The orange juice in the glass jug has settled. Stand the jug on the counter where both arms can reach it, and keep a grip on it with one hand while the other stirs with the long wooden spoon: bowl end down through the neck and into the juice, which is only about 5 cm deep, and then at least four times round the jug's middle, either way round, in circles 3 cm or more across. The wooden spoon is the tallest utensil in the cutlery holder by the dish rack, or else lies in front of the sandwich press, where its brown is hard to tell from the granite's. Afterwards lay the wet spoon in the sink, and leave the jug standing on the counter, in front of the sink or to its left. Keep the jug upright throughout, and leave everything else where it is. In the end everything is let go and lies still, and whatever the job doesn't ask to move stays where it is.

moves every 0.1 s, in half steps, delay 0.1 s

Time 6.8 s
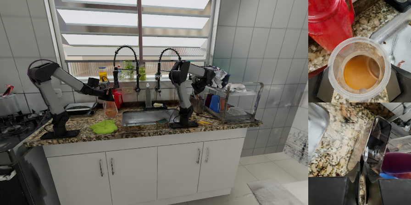C517 R589565525478551583580460546005 L409577518547536581586501450076

R456444481495500509496 L497452488495502503490
R449424475494500508496 L502434478500506500490
R445410469494498508496 L508416471505508497490
R449400462492498507496 L520410449512516494490
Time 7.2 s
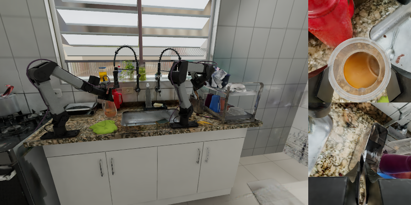C517 R586554523477551583580461546005 L408577515545545577586501450076

R449400455491496505496 L535404430516522490490
R458408444485496493496 L553398420521530486490
R470416435480498484496 L567394418525532481490
R447454435473492473496 L578396424526534477490
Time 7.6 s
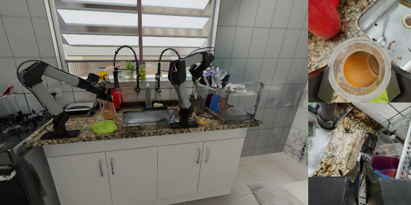C517 R581534519478551583577456547005 L411574503551550570581501441076

R422484434469488465496 L584400426523534477490
R384526444468472467496 L589404433521532476490
R366536453473462466496 L595398435523532475490
R369556463478456473496 L604386442525530469490
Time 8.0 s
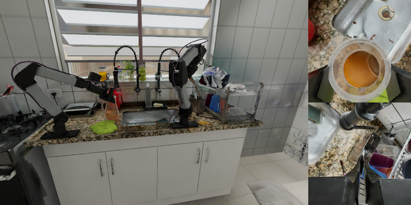C517 R566528513477563574559449562005 L423572488564551558567501426076

R383576474479454478496 L614378450524530463490
R402582489486454479496 L619392456523528462490
R408580501496452479496 L622408459518526461490
R408578501508448481496 L623418457517526460490
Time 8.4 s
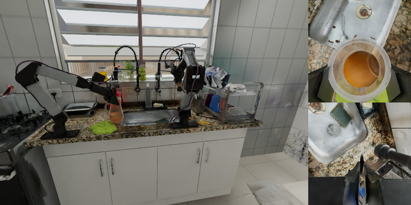C517 R541540506458574553524453585005 L436572475573551545552502414076

R406576500515444481496 L627414455515526456490
R409570492522444485496 L628412454513526454490
R411568491528442487496 L629414449510528455490
R415566481533442488496 L627418450509526456490
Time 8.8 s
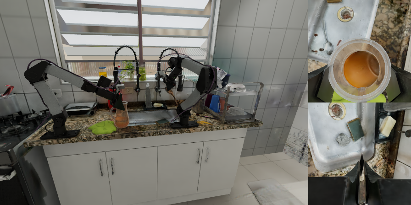C517 R523555500449579533485454587005 L449577466579551534539501408076

R417562475539440490496 L623428447507528459490
R423558465543440494496 L599438456504522462490
R427556460545442495496 L574450467503518467490
R435550446547442502496 L550460478502512471490
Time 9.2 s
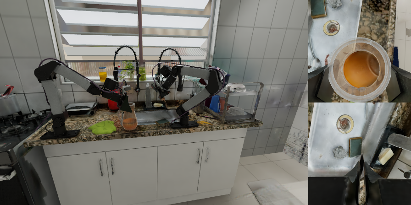C517 R510568490444580520451448570005 L463577459585546526529500404076

R443542437548444507496 L540470485503510474490
R451538420547440514496 L533478488503508477490
R454536407545438518496 L526486487502508481490
R464534420536448516496 L516494487501506486490
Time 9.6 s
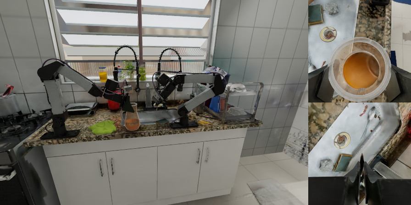C517 R502578472438578509428439533005 L467577459588541524527499404076

R472532435528460512496 L510502485500506487490
R479514475518484512496 L507502485500506490490
R483502502513500513496 L507502485500506490490
R486496514509508512496 L504502485501506493490
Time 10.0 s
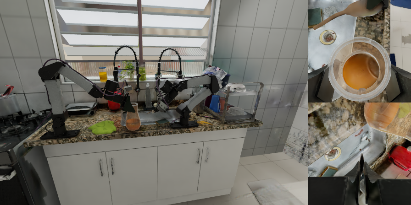C517 R500583459434576499425435506005 L468577459589538524527499404075

R489500517508508509496 L504502485499506494490
R490502515507508508496 L503502487499506494490
R492504514505506507496 L503502487499506494490
R494502511503506505496 L503502487501506496490
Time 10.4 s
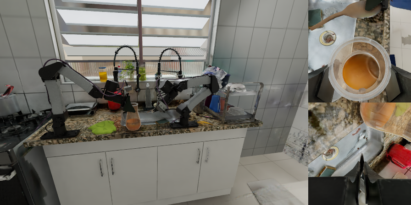C517 R499583460433574502426433506005 L468577459590537524527499404075

R495498506503504505496 L503502487500506497490
R498496503 L501504488
L499504492
L499502494
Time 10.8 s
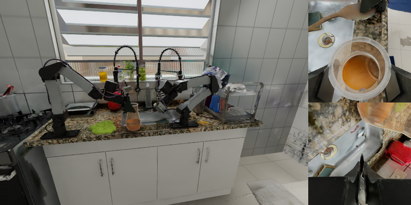C517 R498583462431572505428431506005 L469577457591535523525498403075

L498504496
L498504499
L497504500
L497504500
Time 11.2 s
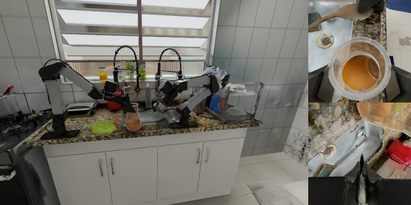C517 R498583462431572505428431506005 L469577457591535522524498403075

hold
L497504500
L497504500
L497504500
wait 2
L493512499498500506514
L488520499497500510513
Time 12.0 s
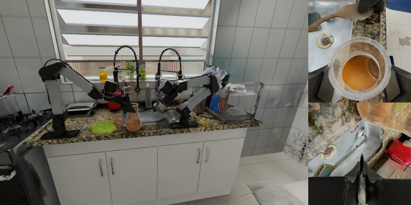C517 R498583462431572505428431506005 L469577457591535522524498403075

L471508492496500515512
L453494491494498518500
L439464490485492519500
L433432488475486516500
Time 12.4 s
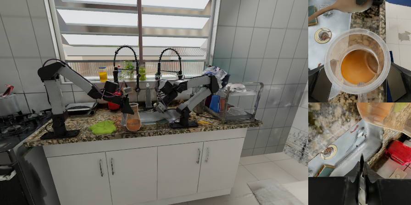C517 R498583462431572505428431506005 L466578455589540520523497403086

L452404516456470516500
L474384546439456516500
L494392575427444511500
L499422586419438512500
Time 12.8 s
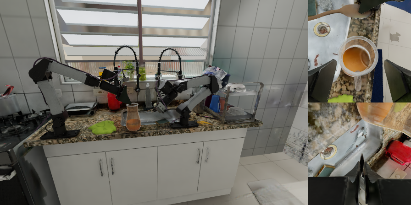C517 R498583462431572505428431506005 L463559458587545522533481408086

L505494581409440515500
L513534574405442514500
L513568567401442509500
L518578565403442503500
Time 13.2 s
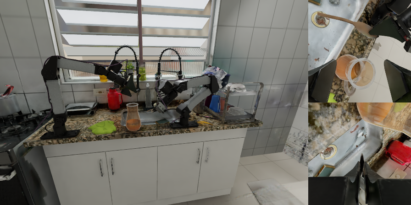C517 R498583462431572505428431506005 L467555472579556526556450434086

L523582564404440498500
L528580568406438497500
L533574572407436495500
L534572573407436495500
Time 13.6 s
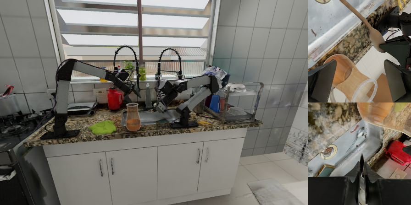C517 R498583462431572505428431506005 L470572482571568519571432480086

L536568577410436498500
L538568578413436500500
L542562579425444502500
L544560576436452503500
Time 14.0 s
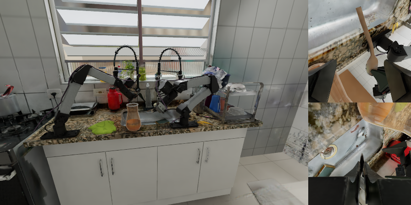C517 R498583462431572505428431506005 L477585494567573510568433530086

L545558553455466505500
L539558531469478506500
L527552511479486507500
L522544507485490506500
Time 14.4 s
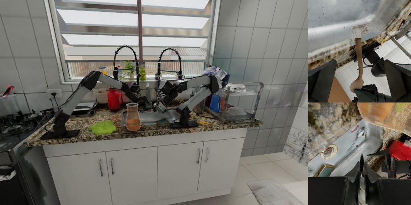C517 R498583462431572505428431506005 L485595502567574506562440551086

L522536502488494506500
L525532504492496504500
L515522504493496505500
L505516504493494505500
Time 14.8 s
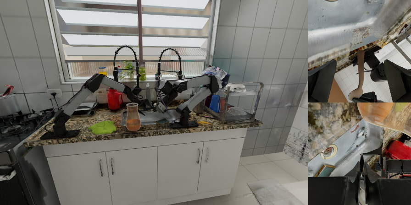C517 R498583462431572505428431506005 L489600502566575504562443554086

L499510504495494503500
L497508508496494505500
L497508508496496505500
L497508508496496505500
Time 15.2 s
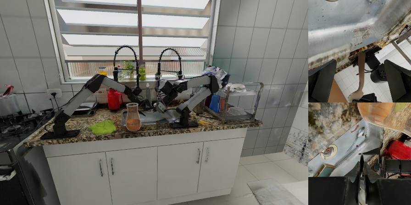C517 R498583462431572505428431506005 L489601502566575504562443555086

L498508506496496505500
L495510503496496505500
L493512502496496505500
L493510502
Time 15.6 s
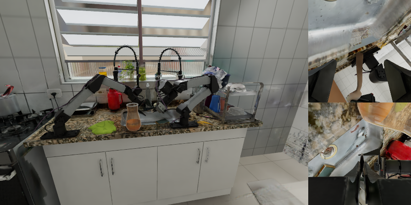C517 R498583462431572505428431506005 L490600502566575504561444556086

L495508503
L495504503
L498504503
L498502503
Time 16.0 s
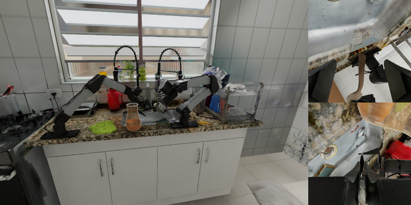C517 R498583462431572505428431506005 L489601502565576503561445557086

L498502503
L498502503
hold
L502500501502500501460
L503498502500500500460
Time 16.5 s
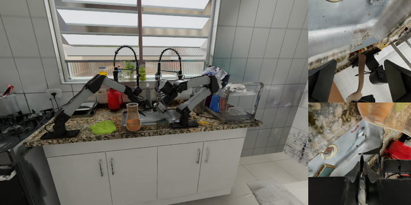C517 R498583462431572505428431506005 L489601502565576504561445557079

L503498502500500500460
L503496502500502500460
L503494502500502500460
L505492504501502498477
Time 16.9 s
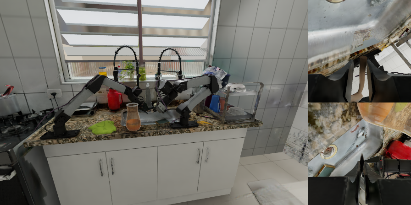C517 R498583461431573505428431506005 L489602502564577504562446557018

L504494501500500500488
L504494501501500498488
L503494502500500497488
L502494504
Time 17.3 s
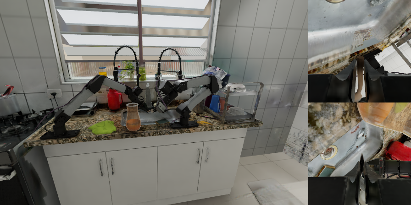C517 R498583461431572504428431506005 L489602502564577504562446556013

L503494502
L504494498
L503494500
L503494500
L503494500
L503496500
L503496500
L503496500
L503496500
R527490508501508496540 L503496500
R554480515503518490540 L503496500
R556448493492514497540
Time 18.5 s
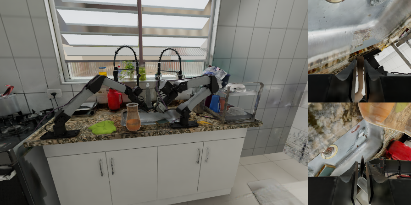C517 R500584461433574505427432506028 L489601502564577504562446557012

R542410472480510509540 L498500496502502501490
R520412478468520518539 L498466503511502496490
R511434493461532517522 L500432510521502489490
R502456507456542514500 L476410479533506488490
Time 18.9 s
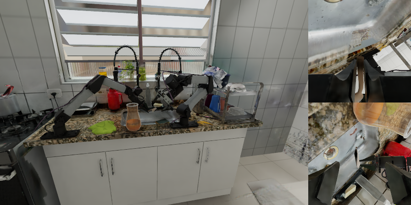C517 R504572456428570499431429513085 L490601503565576504561445558012

R496456505451542517500 L455386447546508488490
R489450501445542521500 L452350429557514486490
R482448494443540524500 L474322426566520484490
R474444485440536527500 L483316438568526482490
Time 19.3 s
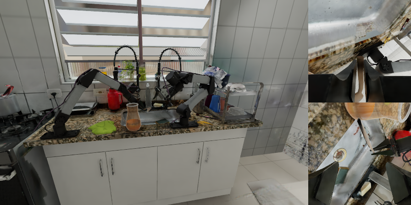C517 R505568458425566501440430539086 L482590493567574510561437548012

R469440475435532530500 L471334446566526488490
R461434469433528533500 L451352459563528494490
R453430466430524537500 L439362462562530498490
R440428463429518541500 L433362462568534498490
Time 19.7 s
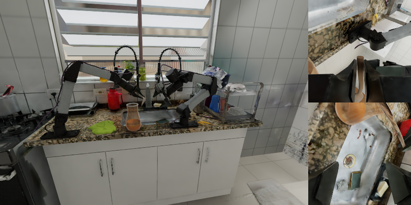C517 R502564458419559501455437563086 L481562484578560519558420518012

R430426463427514544500 L430358460574536497490
R416432464427512547500 L434356461583536492490
R408442465430508547500 L440354460591538488490
R401458467433504546500 L447352463595536483490
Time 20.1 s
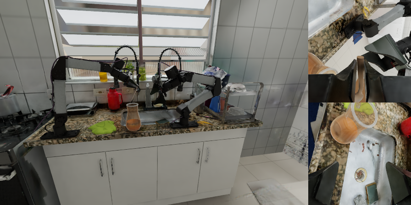C517 R494558457410544499475453585086 L472541479584549523553417482012

R396462471434502545500 L450352466597532480490
R396466474438500543500 L459354468603526477490
R399464473440498544500 L468348467605522471490
R410462475447498542500 L476348466610514464490
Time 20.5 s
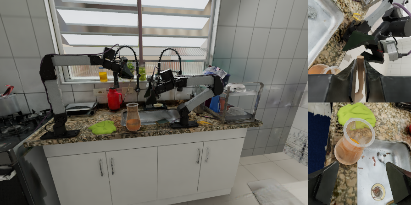C517 R481560457405532496488475596086 L466522474592531525540429442012

R419460477452498541500 L479356468609506462490
R434464481461498533500 L482382468603496459490
R443476485468498528500 L485398468598490457490
R462474487477496523500 L488440470578486462490
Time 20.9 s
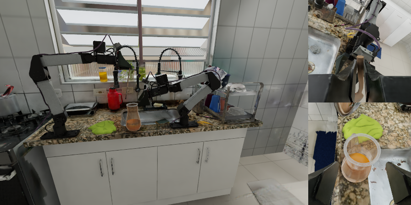C517 R471563455403524494492492599086 L466506465597504523522458412012

R476470489484494520500 L490466474560486466490
R483460489488494518500 L487492487540484475490
R486466492490494515500 L484502498526486483490
R489472491493494512500 L481484508518486484490
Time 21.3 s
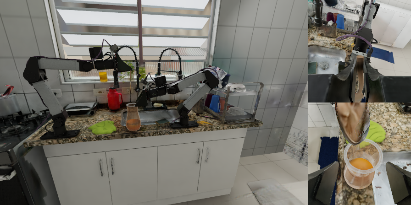C517 R468563455402520494493498600086 L467510458598491520518478404012

R489474491494494511500 L479464511515486484490
R491478493495494509500 L478452508514488483490
R494484495497496508500 L478454508512488484490
R495488496 L479460507511488486490
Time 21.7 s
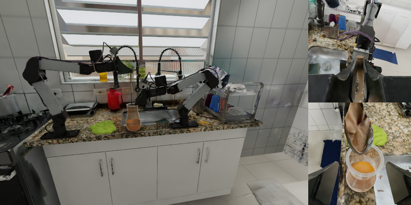C517 R467561454402516491491500600086 L467512459597489521519481404012

R497492498 L479464507510488487490
L481470505507490491490
L488480506505494494490
L496496505
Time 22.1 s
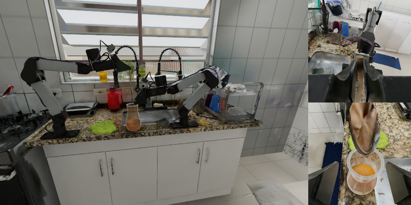C517 R467559454401514490491501600086 L465506459595483524522484404012

L502508504
L504512501
L504508501
L503506500
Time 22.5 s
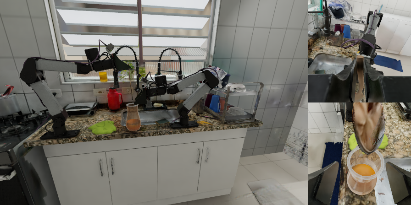C517 R467559454401514490490501600086 L464506460595481525523484404012

L503506500
L503506500
L503506500
L503506500
L503506500
R487490507500500513500 L503506500
R472482513499500527500 L503506500
R466504511500500526500 L503506500
R471532505499500520500 L502506501
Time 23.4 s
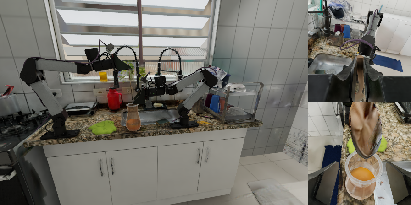C517 R464559455401510491491500600086 L464506460595481525523484404012

R477536497499498514500 L502506501
R481528495500498513500 L502506501
R484518495500498510500 L503506500
R487520494499498507500 L502504501
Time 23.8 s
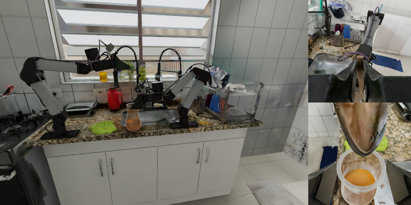C517 R460568456401509492492500600086 L464506460595482525523484404012

R494514498
R501508498
R505500497
R507502498
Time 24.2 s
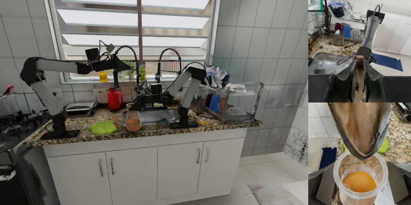C517 R458570456401507492492500600086 L465506460595482526523484404012

R507506498
R507508498
R507508498
R504504498
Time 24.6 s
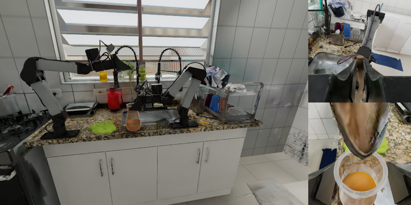C517 R458570456401506492492500600086 L465507460595483526523484404012

hold
hold
hold
hold
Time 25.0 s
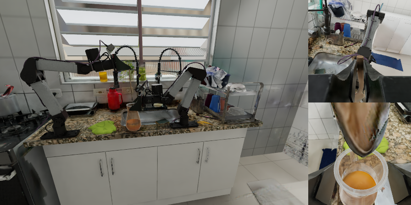C517 R459570456400506492492500600086 L465507460595483526523484404012

hold
R500502497500498500460 L496496499501500493490
R501500496500498500460 L492494501501500486490
R500500497500500500460 L493514499503500487490
R500500497500500500460 L493528499503500487490
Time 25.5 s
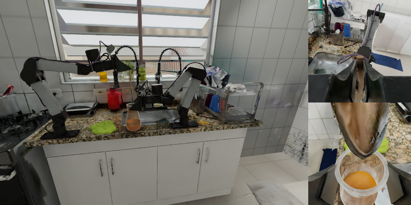C517 R459570455401506491491500600076 L465509460595482526523484404012

R500500497500500500460 L491534498504500485490
L488536499505500481490
L491544498505500481490
L494550501506500482490
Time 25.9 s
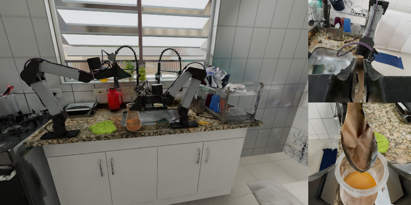C517 R459570455401506491491500600076 L465521460595483526523484404012

L499554502505500484490
L503564502504500485490
L503566502503500487490
L503564502498500486490
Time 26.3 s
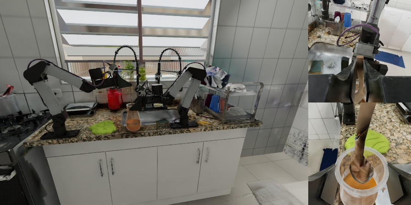C517 R459570455401506491491500600076 L465536460595484526523484404012

L501544498506500482490
L501528498516500477490
L497532495525498494490
L492546491533498513490
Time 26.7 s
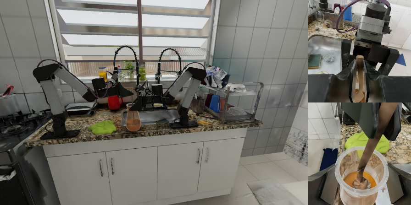C517 R459570455401506491491500600076 L467550460595484526523484404012

L483536492510498523490
L479534491485498526490
L478510498466498511490
L482478504458498492490
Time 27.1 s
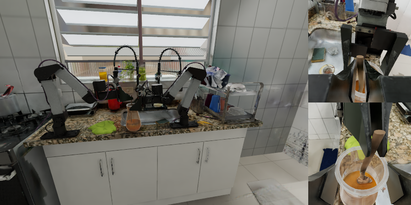C517 R459570455401506491491500600076 L465556459597494525524489404012

L494460511464498471490
L500448516469498458490
L504444514492498453490
L505452509506498454490
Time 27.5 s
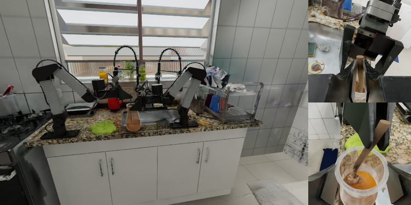C517 R459570455401506491491500600076 L465554460596490527523471407012

L505468504526496467490
L504476498539496477490
L499490492545496498490
L496506489548496513490
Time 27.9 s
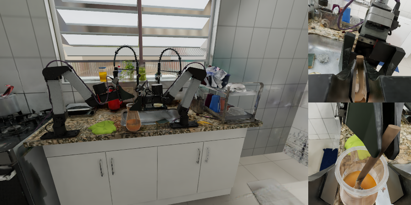C517 R459570455401506491491500600076 L468553462594478527521476405012

L488520483535498527490
L482530481521498537490
L474522485501498534490
L472516490484496530490
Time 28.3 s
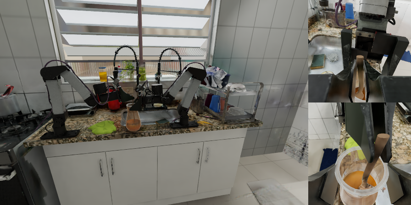C517 R459570455401506491491500600076 L467555460596485525524492403012

L477504500469496514490
L485490506459496501490
L494464513461496479490
L499446517466496463490
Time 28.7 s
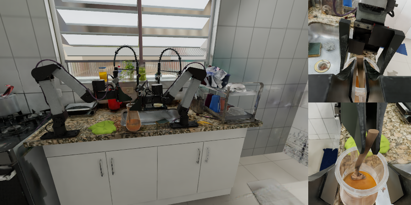C517 R459570455401506491491500600076 L464557458597496525524482405012

L505436519483496454490
L509436517500496449490
L510456510519496459490
L506466505534494470490
